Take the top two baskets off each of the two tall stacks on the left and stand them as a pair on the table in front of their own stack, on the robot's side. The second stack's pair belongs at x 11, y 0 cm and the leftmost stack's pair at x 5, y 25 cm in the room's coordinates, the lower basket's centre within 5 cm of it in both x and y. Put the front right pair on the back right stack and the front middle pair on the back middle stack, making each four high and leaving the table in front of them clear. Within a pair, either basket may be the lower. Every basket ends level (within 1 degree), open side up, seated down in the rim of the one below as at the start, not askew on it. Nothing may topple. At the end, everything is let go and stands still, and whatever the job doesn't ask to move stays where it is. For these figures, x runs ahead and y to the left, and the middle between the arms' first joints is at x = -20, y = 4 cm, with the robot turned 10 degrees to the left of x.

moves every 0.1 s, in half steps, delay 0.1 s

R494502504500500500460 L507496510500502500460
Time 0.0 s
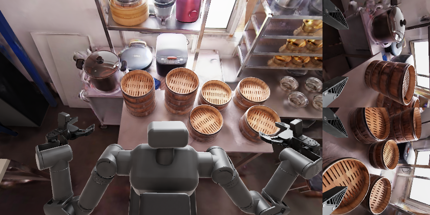C560 R637738363465560572589497546108e604739266 L391741373533558574592498460109e395737261

R488502507500500500460 L513490519500502500460
R473506517498502500460e501486484 L532478544498506502460
R463508524498502500460e503484482 L547468564498510502460
R445514529494500498465 L563454585498514504464
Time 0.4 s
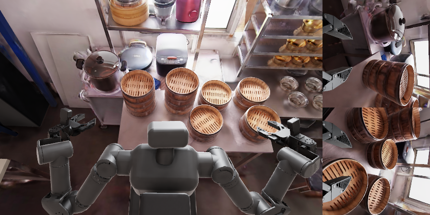C560 R633738366466560573590497544062e604739265 L396738380535560572591498458062e388735272

R434516540494502498475 L567448595498514504474e418464651
R420514548494500498487 L571442602498516506487e419424636
R417514552494500498500 L565444601498516504500
R415512553496502498500 L563446599496514504500
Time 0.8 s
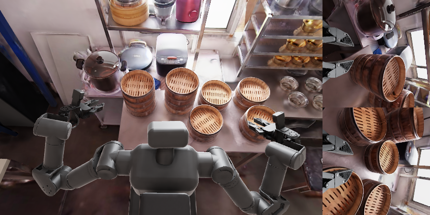C560 R619742375469564571591498541037e605739268 L410728400540562567586500449038e374723297

R413512553496502500500 L567448599496514502500
R413512555496500500500 L565452601496514504500e467324554
R413510555496500498500 L563466601494512504500e484296541
R417508552496500498500 L563494601490512507500
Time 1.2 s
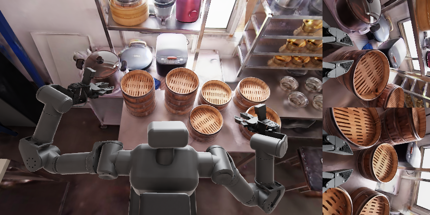C560 R604746385472567569593500538037e609741278 L425716420546563562580500440037e369695314

R420506548 L565510601490512507500
R442506539496502498500 L561516595490512507500e561360589
R448504537494506498500e552440537 L557516589492512506500e571394592
R450502533496506498500e540452542 L540516574494508506500
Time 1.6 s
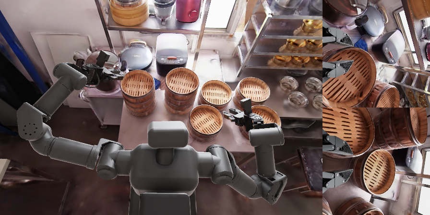C560 R592748393472568568592500539037e614737286 L438716440550567555574500433037e376667328

R453500528e532460538 L535514560496506504500
R469500520e523466521 L526506541498504502500
R485502511 L517504525498504500500
R494506502 L507502510
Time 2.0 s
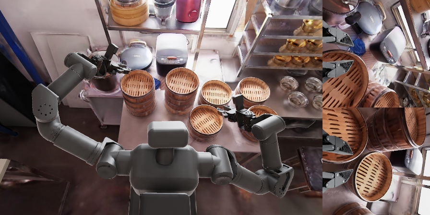C560 R585748397474569568593499537037e619731289 L444717449550569552572500430037e384659338

R496504500e508486500 L502500504
Re508486500
hold
hold
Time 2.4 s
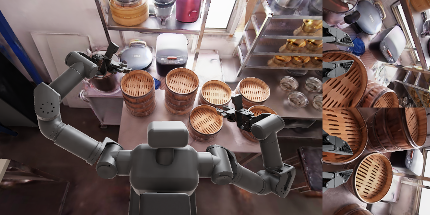C560 R585748397473569567593500537037e619729289 L444717449551569551572500430037e385659339

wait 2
R500508500 L496508504
R500518498498500500500 L490518509
R496542496e500490468 L490536509
R494558494e497488452 L490550507
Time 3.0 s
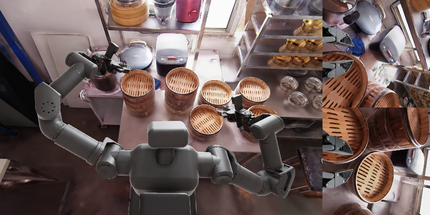C560 R585751398474568568593500536037e619730287 L443720451551569552571500430037e385661340

R495568488 L492560500
R493562490 L496564498
R494542492 L498550496
R494528492e499492484 L498534496
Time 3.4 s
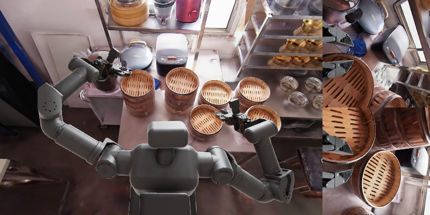C560 R585761397474569567593500537037e618729280 L443730451551569551571500430037e384664342

R496514496500500500463e503490490 L498516498500500500463
R498510496498500500463 L498508498500500500463
R498502498498500500474 L496504498498498500473
R500500500500500500489 L496504500498498502487
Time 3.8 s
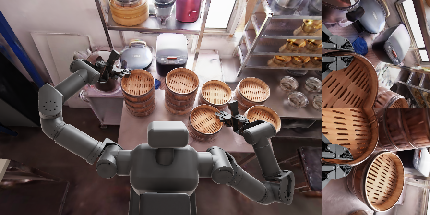C560 R585763397474569567593500537012e618728279 L443732451551569551571500430015e384665342

R500500500500500500489 L496504500500500502487
R500502500500500500489 L496504498500500500487
L496504498
L496504498
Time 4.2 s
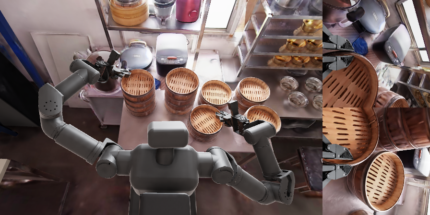C560 R585763397473569567593500537012e618728279 L443732451551569551571500430014e384665342

L496504500
L496504500
L498504498
L498504498
L498504498
L498504500
L498504500
L498504500
L498504498
L498504498
L498504500
R500494500 L498494500
R500486500 L498482498
R500474498 L498462496
R498464500 L502442494
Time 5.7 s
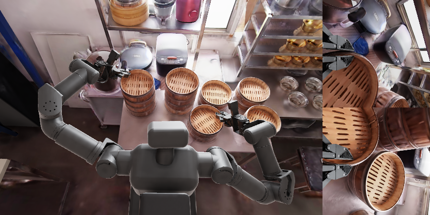C560 R585762396474570566593501536012e619727280 L442730450550570550571499430014e383664340

R498442502e519472513 L503446472
R498426500e525458517 L503458450
R504422504 L502476432
R504422506 L500484426
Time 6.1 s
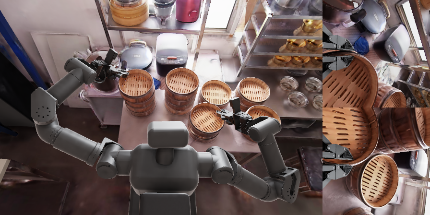C560 R584751395473570566593501537012e622721283 L441724441550570551572500430014e379665333

R511428519 L499488402
R520436529e523442523 L498488382
R530456538e519446519 L499484370
R532474542 L501482370
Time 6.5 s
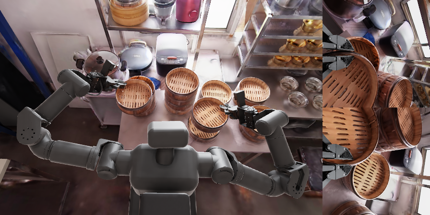C560 R587740399473570567593500537012e626713288 L439725418549571550572499431014e370680319

R539488550500500502490 L504482386506502496490
R537494554 L505480402508502498490
R546496568500500504490 L500502422506502498490
R548496578 L499522434e510584461
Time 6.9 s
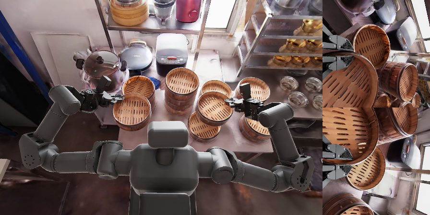C560 R596740410472570566593502537012e628705294 L438726396550570550571499430014e368704310

R549500588498500504490 L500552458e514576453
R543502592 L499574476
R537502594 L503604484
R531504593498500502490 L505620488
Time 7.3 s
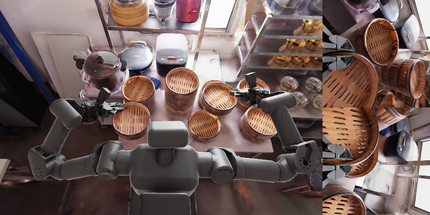C560 R605740429471569566593503537012e628693305 L437740392550569552572501430014e371720300

R520504583 L511626483e531542398
R518502575500500502490 L513628481e518502393
R509502558 L507618476494502500490
R507502548 L509594480494500498490
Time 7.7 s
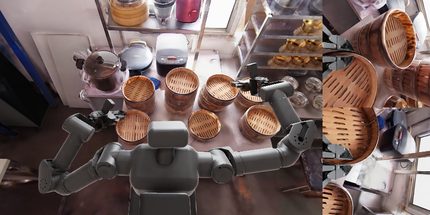C560 R609741443470569566593505537012e626682318 L437763390550569553572502430014e377729286

R502498534 L505560488
R499494524500500502490 L504538492
R495494512 L502514498
R492492508 L502504498
